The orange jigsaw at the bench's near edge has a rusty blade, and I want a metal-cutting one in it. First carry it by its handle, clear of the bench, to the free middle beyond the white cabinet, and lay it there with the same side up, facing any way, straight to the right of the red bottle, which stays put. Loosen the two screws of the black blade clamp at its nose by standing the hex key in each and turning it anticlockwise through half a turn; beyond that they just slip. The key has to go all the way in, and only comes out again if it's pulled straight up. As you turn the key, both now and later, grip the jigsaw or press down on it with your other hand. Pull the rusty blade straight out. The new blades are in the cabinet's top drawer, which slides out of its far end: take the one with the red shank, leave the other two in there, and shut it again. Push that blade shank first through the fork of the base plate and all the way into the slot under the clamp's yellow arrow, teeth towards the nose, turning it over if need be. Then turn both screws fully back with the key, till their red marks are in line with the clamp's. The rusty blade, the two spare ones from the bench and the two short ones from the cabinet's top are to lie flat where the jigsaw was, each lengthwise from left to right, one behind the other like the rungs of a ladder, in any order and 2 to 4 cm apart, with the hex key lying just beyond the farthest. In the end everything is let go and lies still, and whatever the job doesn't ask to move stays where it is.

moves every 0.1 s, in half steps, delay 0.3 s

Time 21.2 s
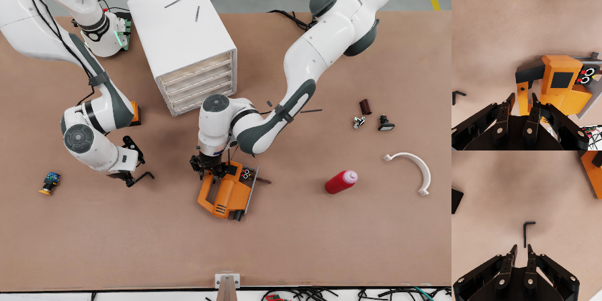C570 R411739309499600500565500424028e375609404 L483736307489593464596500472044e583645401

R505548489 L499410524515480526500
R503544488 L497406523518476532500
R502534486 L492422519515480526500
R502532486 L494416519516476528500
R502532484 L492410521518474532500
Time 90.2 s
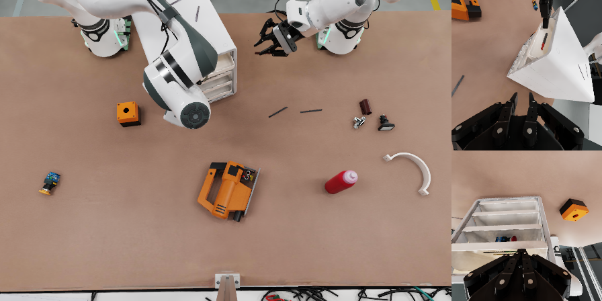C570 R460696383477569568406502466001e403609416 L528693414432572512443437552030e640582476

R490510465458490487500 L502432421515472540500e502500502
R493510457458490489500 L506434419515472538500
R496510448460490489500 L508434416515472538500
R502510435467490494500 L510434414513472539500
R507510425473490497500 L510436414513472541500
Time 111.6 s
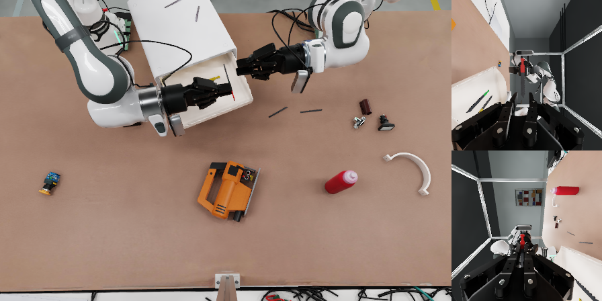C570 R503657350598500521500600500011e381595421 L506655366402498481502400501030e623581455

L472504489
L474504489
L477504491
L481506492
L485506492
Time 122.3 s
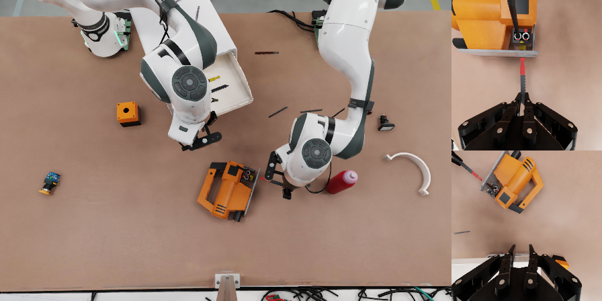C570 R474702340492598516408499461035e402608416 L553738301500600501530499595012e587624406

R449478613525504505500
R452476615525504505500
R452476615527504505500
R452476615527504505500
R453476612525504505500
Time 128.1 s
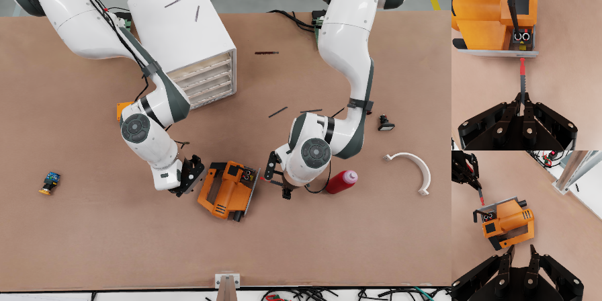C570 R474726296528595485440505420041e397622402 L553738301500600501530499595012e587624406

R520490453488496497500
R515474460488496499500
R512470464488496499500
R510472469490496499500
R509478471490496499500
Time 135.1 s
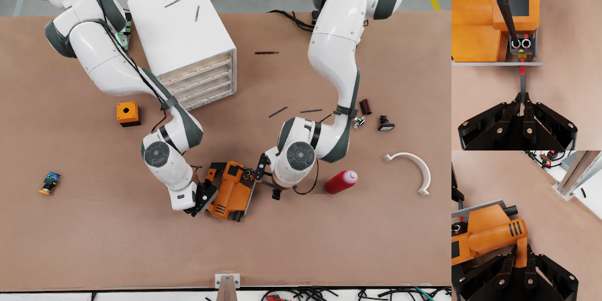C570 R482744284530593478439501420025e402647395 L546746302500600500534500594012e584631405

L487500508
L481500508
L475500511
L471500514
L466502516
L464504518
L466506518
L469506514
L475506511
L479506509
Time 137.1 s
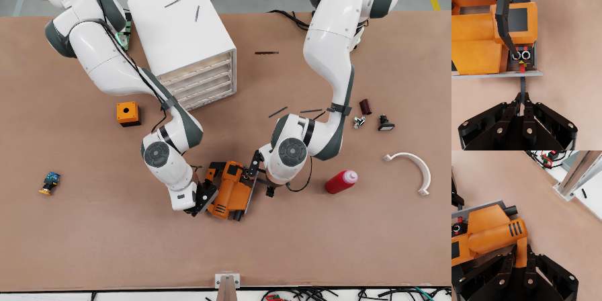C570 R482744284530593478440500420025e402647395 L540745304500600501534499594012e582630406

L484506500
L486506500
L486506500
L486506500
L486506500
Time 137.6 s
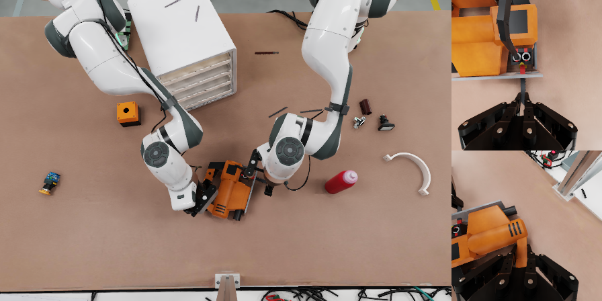C570 R482744284530593478440501420025e402647395 L540745305501600501534499594012e582631407

L486506500
L486506500
L486506500
L486506500
L486506500
L490506499
L494506499
L506506497498496500490
L514506496
L516506496
L524504495498494500490
L528504495498494500490
L534504494498492500490
L537504493498492500490
L542504495498492500490
L544504495498492500490
L544504495498494500490
L544504495498494500490
L543504493
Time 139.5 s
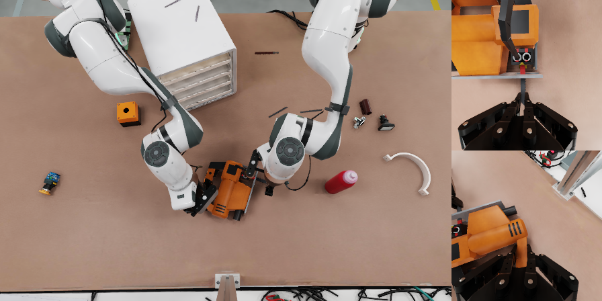C570 R482744284530593478439501421025e402647395 L540745305501600501533499595012e582630407

L541504493
L541504493
L541504493
L539504493
R496500497 L534504494
R491500495 L526504495
R489500493 L520504496
R487500494 L518504496
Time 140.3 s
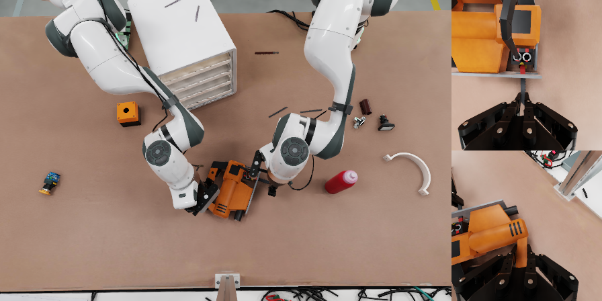C570 R484744285530593478439501420025e403647395 L543745305500600501530499595012e583629407

R489500493 L518504496
R489500493 L518504496
R489500493 L518504496
R489500493 L518504496
R489500493 L518504496
R489500493 L518504496
R489500493 L518504496
R489500493 L518504496
R489500493 L519504494
R489500493 L521504491
R489500493 L523504489500504498490
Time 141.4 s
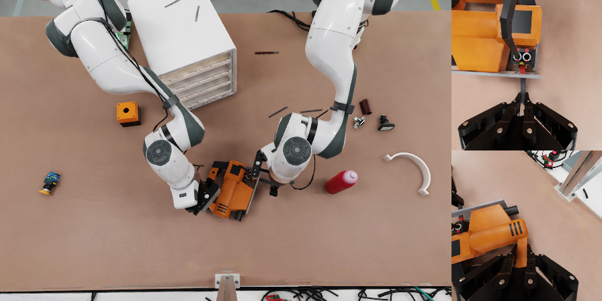C570 R484744285530593478439501420025e403647395 L543745304499600500529500596012e584629407

R489500493 L527504487500506498490
R489500493 L530504484500508498490
R489500493 L532504482500510498490
R491500495 L526504483500512498490
R496500497 L509504489500514498490
L489502495500512498490
R506500503 L478500499500512498490
R506498503 L472500501500510498490
R506498503 L468500502500510498490
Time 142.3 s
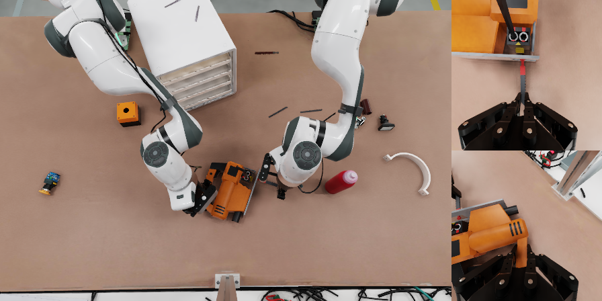C570 R482744284530593478439500420025e402647394 L550746302500600501530499595012e585629405

R506498503 L464500502500510498490
R506498503 L462500503500510498490
R506498503 L460498503500510498490
R506498503 L460498503500508498490
R506498503 L464498500498508498490
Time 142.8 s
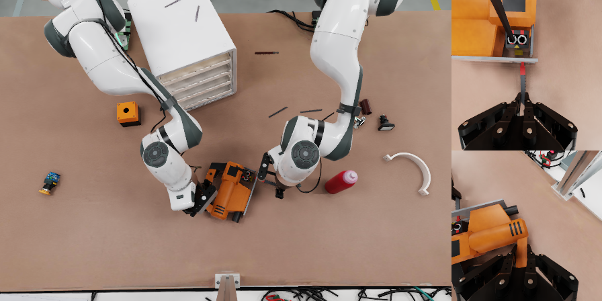C570 R482744284530593478439500420025e402647394 L548746303500600501531499595012e585629406

R506500503 L464498500498506498490
R506500503 L460498501498506498490
R506500503 L458498503498506498490
R506500503 L454498504500506498490
R506500503 L450498506500506498490
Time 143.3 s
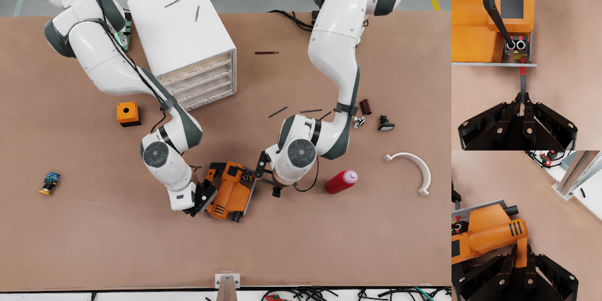C570 R482744284530593478440500420025e402647394 L546746304499600501532499595012e584629406

R506500503 L452500506500506498490
R506500503 L455500508
R506500503 L462502505
R506500503 L462502505
R506500503 L462502505
R506500503 L462502503
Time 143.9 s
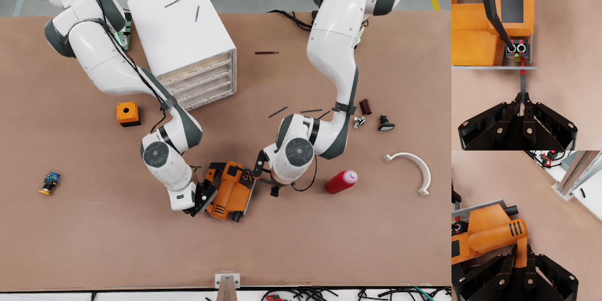C570 R481744284530593478440500420025e402647394 L544746304499600501533500594012e584629406

R506500503 L462502505
R506500503 L464502502
R506500503 L466502502
R506500503 L466502502
R506500503 L466502502
R506500503 L466502502
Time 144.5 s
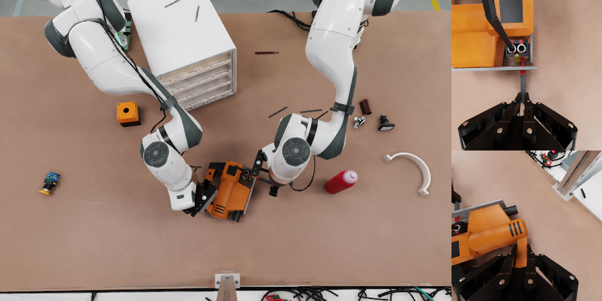C570 R481744284529593478440500420025e402647395 L544745304501600501535499594012e583629406

R506500503 L466502502
R506500503 L466502502
R506500503 L466502502
R506500503 L466502502
R506500503 L466502502
R506500503 L468502502
R506500503 L470502502
R506500503 L474502499
R506500503 L483502496
R506500503 L491502493
R506500503 L501502490
R506500503 L506502487
R506500503 L510502485
R504500502 L516502484
L518500484
R496500497 L522500481
R493500493 L520500483
R493500493 L520500483
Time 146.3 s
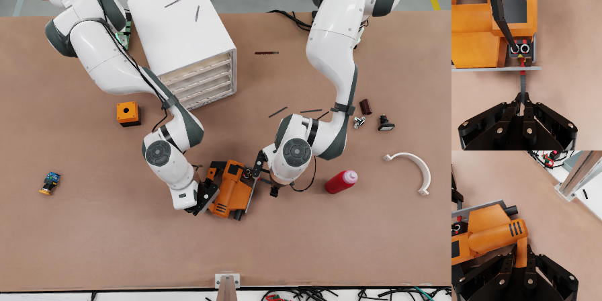C570 R483744285530593478441500420025e403647395 L545745304501600501534499594012e584629406

R493500493 L518500484
R493500493 L514500486
R493500493 L510498487
R493500493 L508498487
R493500493 L508496487
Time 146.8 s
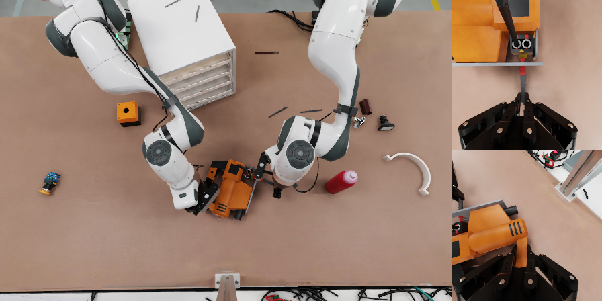C570 R483744285530593478440500420025e403647395 L547746303501600501533499594012e584629406

R493500493 L508496487
R493500493 L507496489
R493500493 L503498492
R493500495 L497498494
R495500495 L494500499
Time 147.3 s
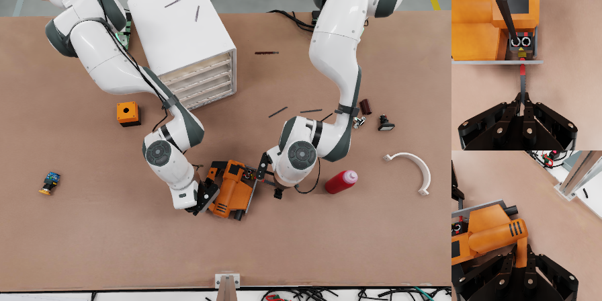C570 R483744285530593478440501420025e403647395 L548746302501600501534499594012e585629405

R498500496 L494502501
L496502500
hold
hold
hold
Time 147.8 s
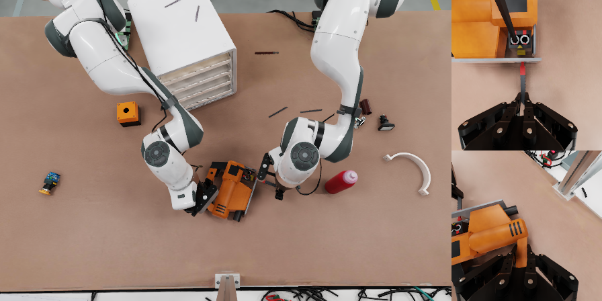C570 R483744285530593478439501421025e402647395 L548745301500600501535499594012e585630405

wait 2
L498500500
hold
L494502501
L494504501
L492506501
L492506501
L490506501
L490504503
L488502503
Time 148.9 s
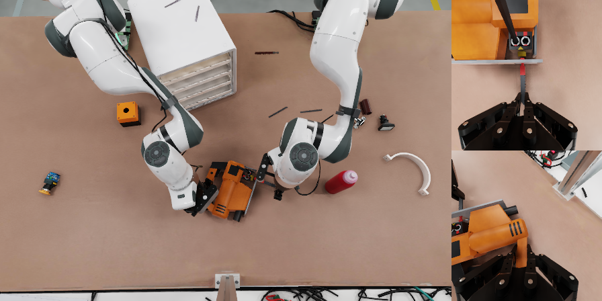C570 R483744285530593478439501421025e402647395 L547746301500600501535499594012e585630405

L487502506
L485500506
L483500508
L479502511
L475502513
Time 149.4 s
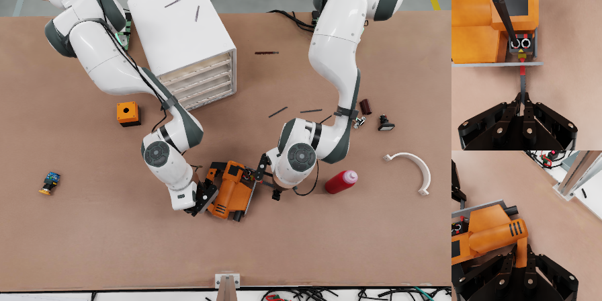C570 R483744284530593478440501420025e402647395 L546747301500600501536500593012e585631404

L470504516
L468504518
L470506520
L476506517502494496490
L478506517500492496490
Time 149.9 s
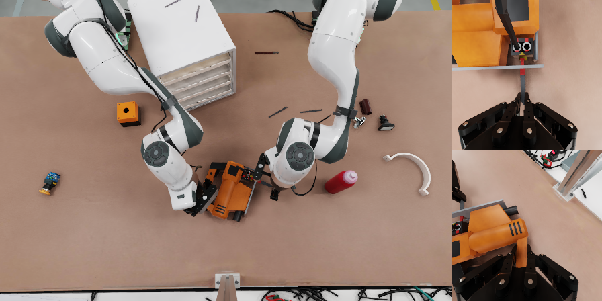C570 R482744284530593478440500420025e402647395 L543746301499600500537500593012e584631405

L476506517500492496490
L472506518500494496490
R502500504 L470506520500494496490
R504500503 L472506518500494496490
R504500503 L472506518500494496490
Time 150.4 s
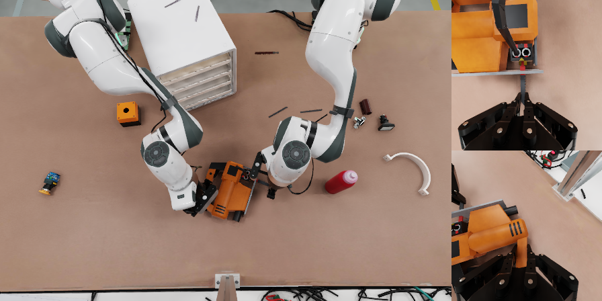C570 R482744284530593477440500420025e402647395 L542746302499600500537500593012e584631405

R504500503 L474506517500494496490
R504500503 L474506517500494496490
R504500503 L474506517500494496490
R504500503 L474506517500494496490
R504500503 L474506517500494496490
R504500503 L474506517500496496490
R504500503 L474506517500496496490
R504500503 L474506517500496496490
R504500503 L474506517500496496490
R504500503 L474506517500496496490
R504500503 L474506517
R505500505 L476506517
R505500505 L476506517
R505500505 L476506517
R505500505 L476506517
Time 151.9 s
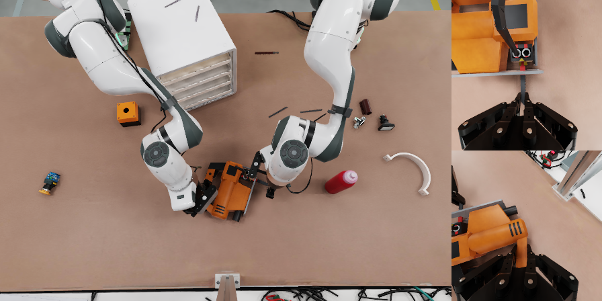C570 R482744284530593478440500420025e402647394 L541746302499600500536500593012e583631405

R505500505 L476506517
R505500505 L476506517
R505500505 L476506517
R504500503 L476506517
R504500503 L476506517
R504500503 L476506517
R504500503 L480506515
R504500503 L486506514
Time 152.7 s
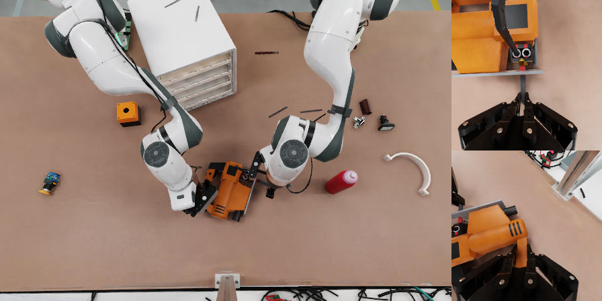C570 R482744284530593478439500421025e402647395 L541746302499600500536500593012e583631405

R504500503 L495506511502494498490
R504500503 L503506508502494498490
R504500503 L505504507502494498490
R504500503 L511504505502492498490
R504500503 L516504502502492498490
R504500503 L522504501502492498490
R504500503 L526504499502492498490
R504500503 L530504498502492498490
R504500503 L534504498502492498490
R502500504 L532504498502492498490
L530504498500492498490
L528504499500492498490
L528504499500492498490
L528504499500492498490
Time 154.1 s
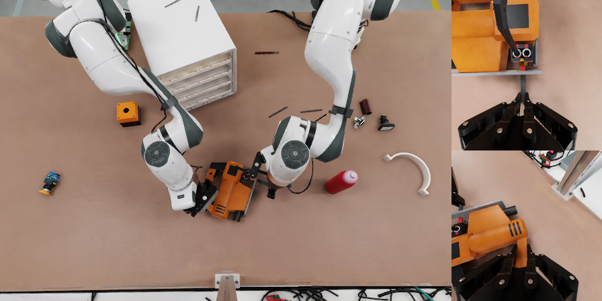C570 R482744284530593478439501421025e402647395 L542746302499600500535500594012e583631405

L528504499500492498490
L528504499500492498490
L526504499500494498490
L526504499500494498490
L526504499500494498490
L526504499500494498490
L526504499500494498490
L524502499500494498490
L524502499500494498490
L524502499500494498490
L524502499500494498490
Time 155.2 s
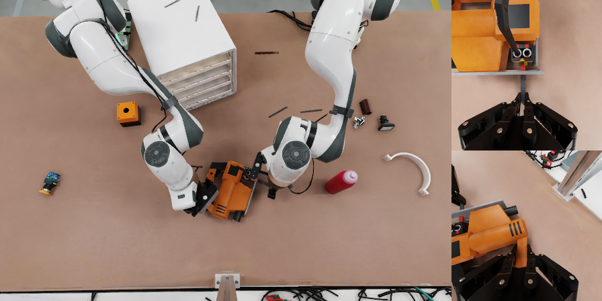C570 R483744284530593478440500420025e402647395 L542746302499600500535500594012e583631405

L524502499500494498490
L522502499500494496490
L522500499500494496490
L518498502497494492490
L514494502497494490490
L510492503497494488490
L507490505494494487490
L504490503494494487490
L502490504494496487490
L504492502495496489490
L508492501497498490490
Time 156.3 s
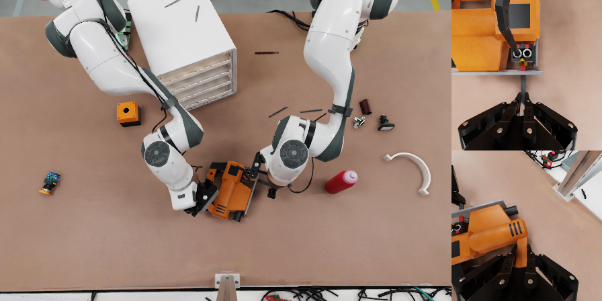C570 R483744284530593478440500420025e402647395 L542745303502600500533500594012e582631406

L512494499497498490490
L514494498497498492490
L514494498497498492490
L514494498497498492490
L514494498497498492490
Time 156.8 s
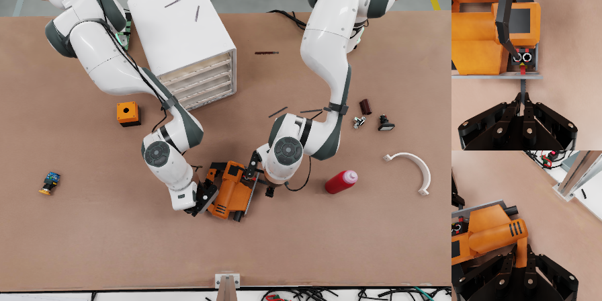C570 R483744284530593478440500420025e402647395 L541745303503600499533500594012e581631407

L514496496497498494490
L514496496
L512498497
L510500497
L506500499
hold
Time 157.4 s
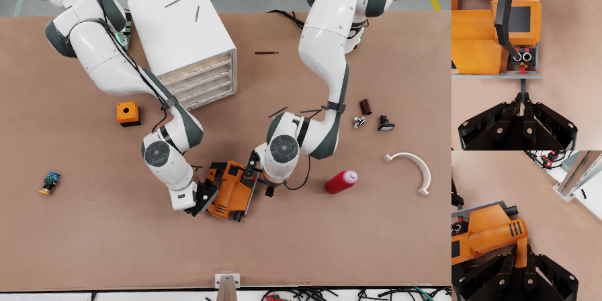C570 R483744284530593478440500420025e402647395 L542744303507600498532500595012e580631408

hold
hold
hold
hold
hold
hold
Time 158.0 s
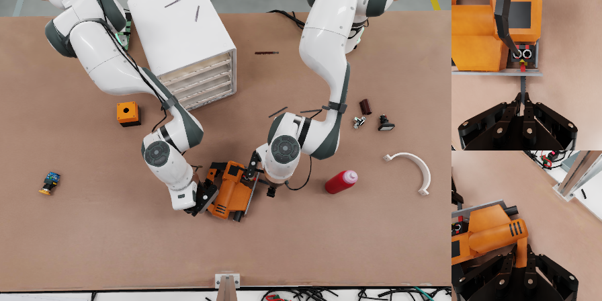C570 R483744284530593478440500420025e402647395 L543744303507600498532500595012e581631408

hold
hold
hold
L492500501
L490500503
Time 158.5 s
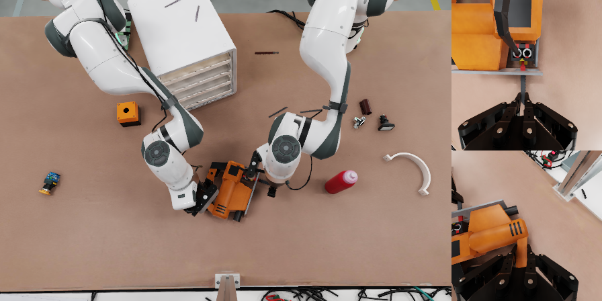C570 R483744284530593478440500420025e402647395 L543744303507600497532500595012e581631408

L485500506
L479500507
L479500507
L473500509
L467500512
L469500512
L471500512
L473500509
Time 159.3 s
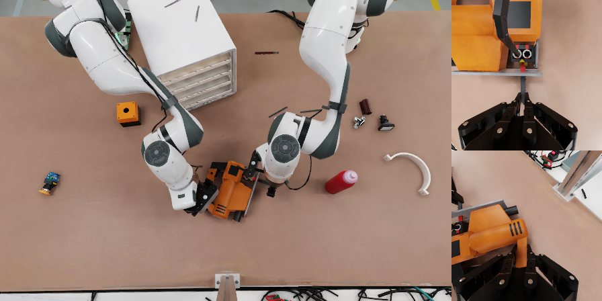C570 R483744284530593478440500420025e402647395 L542744303507600497532501595012e580631408

L477500509
L481500506
L483500506
L483500506
L483500506
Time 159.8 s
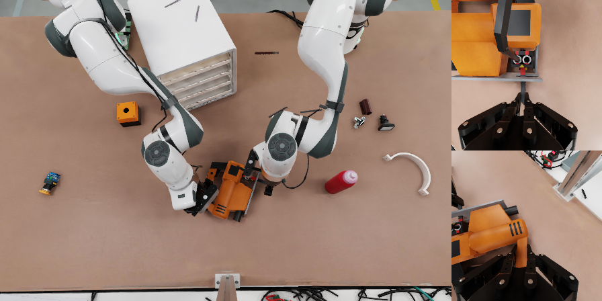C570 R483744284530593478440500420025e402647395 L540744304507600497532501595012e580631408

L483500506
L486500504
L492500501
hold
R500500496 L496500498
R500500496 L496500497
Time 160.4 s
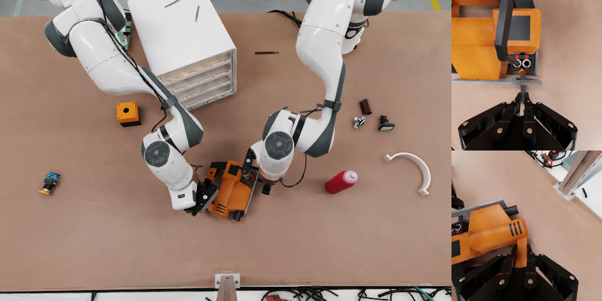C570 R482744285530593478440501420025e402646395 L539744305507600497532501595012e579631409

R500500496 L498500496
R500500496 L498500496
R500500496 L498500496
R500500496 L498500496
R500500496 L498500496
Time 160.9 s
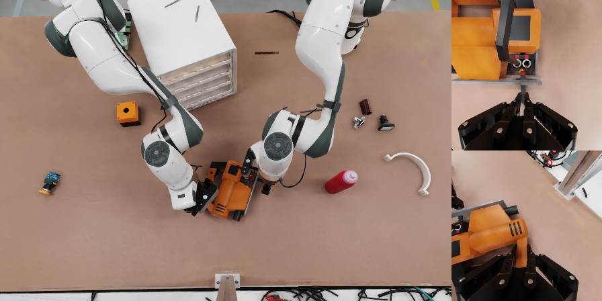C570 R482744285530593478440501420025e402646395 L538744305507600498532500595012e579631408

R500500496 L498500496
R500500496 L498500496
R500500496 L498500496500500502540
R500500496 L498500498500500502540
R500500496 L498500498500500502540
R500500496 L504502500500500500534
R500500496 L508504503502500498521
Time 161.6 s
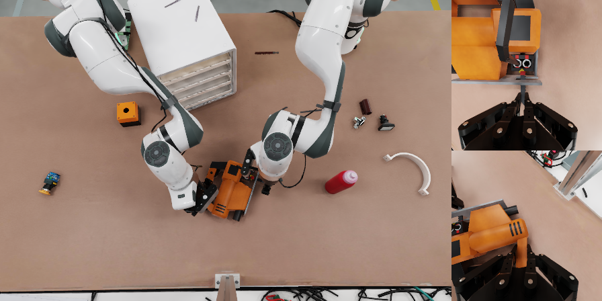C570 R482744285530593478440501420025e402646395 L538744305507600498532500595021e579632408

R502500496 L510504503502500498508
R502500496 L510502503
R502500496 L508500503
R502500496 L506498503
R502500496 L504498503
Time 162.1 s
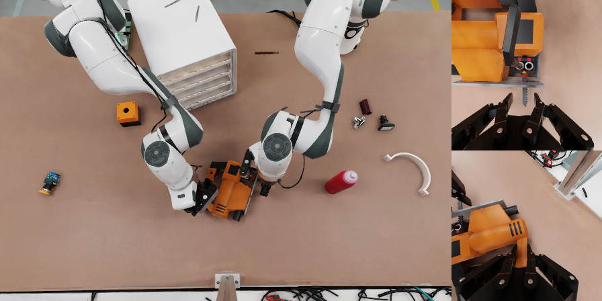C570 R482744285530593478440501420025e402646395 L537745304506600498532500595055e579632408

R502500496 L504498503
R502500496 L504498503
R502500496 L504498503
R502500496 L502496504
R500500496 L502494504
L502476502
L502458502
L502420502
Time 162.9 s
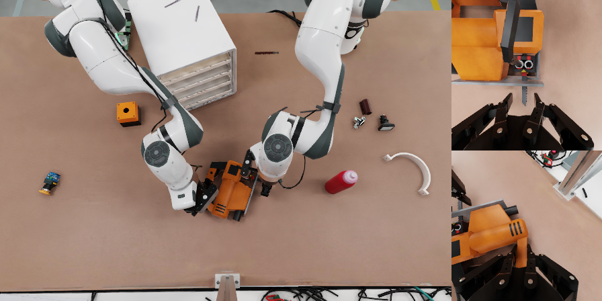C570 R482744285530593478440501420025e402646395 L538745304506600498531500595055e579632408

L502390502
L502362504
L503346506498498498500
L497366508496476498500
L491392511494454499500
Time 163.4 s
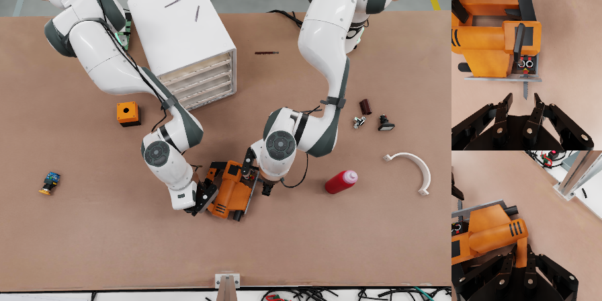C570 R482744285530593478440501420025e402646395 L538733304506600499531500595055e581628409

L481434512494424499500
L473464511492404499500
L467484510490392501500
L463490509488386503500e479510511
L460494505489384505500e479514507
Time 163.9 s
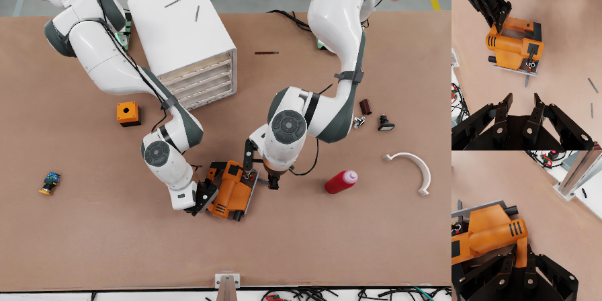C570 R482744285530593478440501420025e402646395 L537713305506600498499502600055e582620414

L462496503489384507500
L464498500489384507500
L462500501491384507500
L460502503491382507500
L458504501489382505500
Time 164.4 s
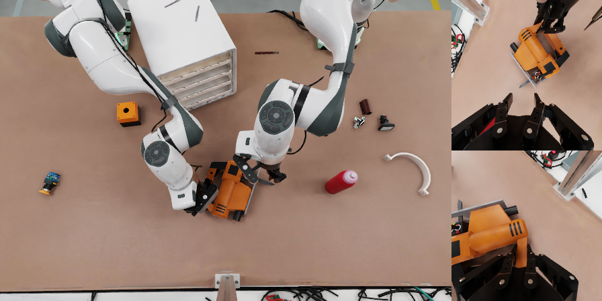C570 R482744285530593478440501420025e402646395 L531710307506600496431507572055e579620416

L460506501489382505500
L460508501489384507500
L460510503489384507500
L462510503489384509500
L462512503489382509500
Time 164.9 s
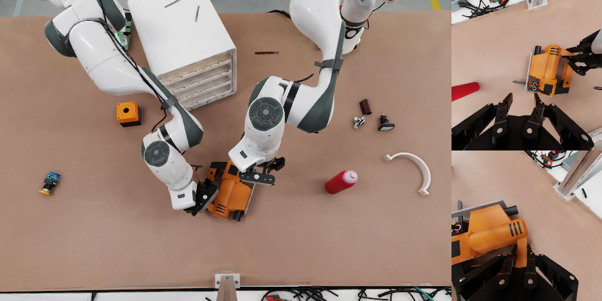C570 R482744285530593478440501420025e402646395 L525711309506600494400506503055e574623418

L462514503489382509500
L464516502491392509500e482524504
L466518502491402507500e484522504
L472518499493430507500
L476518499495454505500
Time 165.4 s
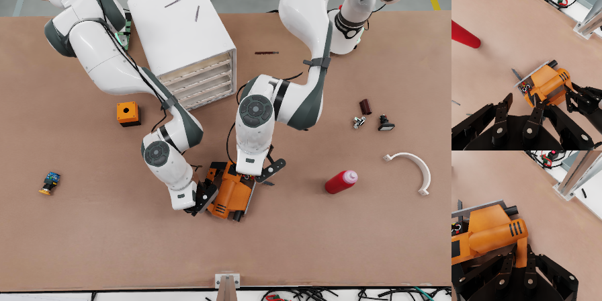C570 R482744284530593478440501420025e402646395 L519713311505600493426499433055e571626420

L479518496497476504500
L479518494497488504500
L481526494496494502500
L483532492
L485544492498496500500
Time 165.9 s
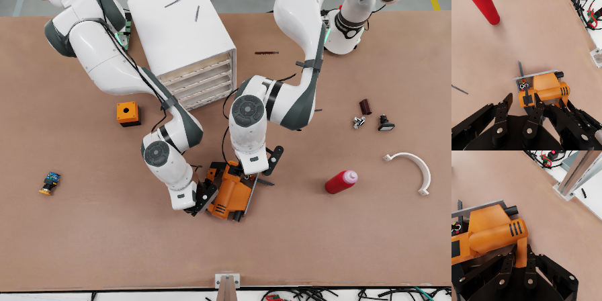C570 R482744284530593478440501420025e402646395 L517716312507600493449497414055e569628420

L485552490
L485554490500496500500
L484552486502496502500
L484540486
L486530486502498502500
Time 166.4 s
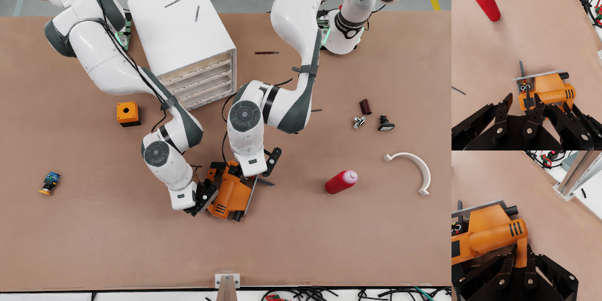C570 R482744284530593478440500420025e402646395 L518722312509599494450499414055e568632419

L487518490
L485508494
L485504496
L486502498
L486502498
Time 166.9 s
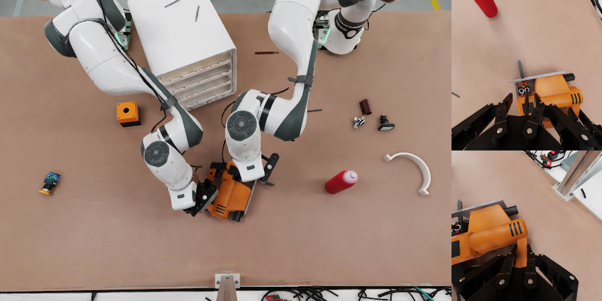C570 R482744284530593478440500420025e402647395 L518728311510599495450501414055e568636417

L488504497
L490504497
L494504497
L496504498
hold
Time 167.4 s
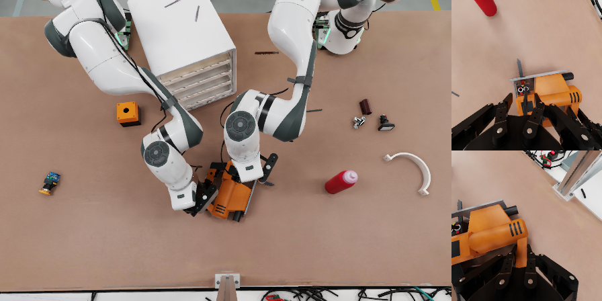C570 R482744284530593478440500420025e402647395 L516728311509599495450501413055e568637416

hold
hold
hold
hold
L500498500500500500460
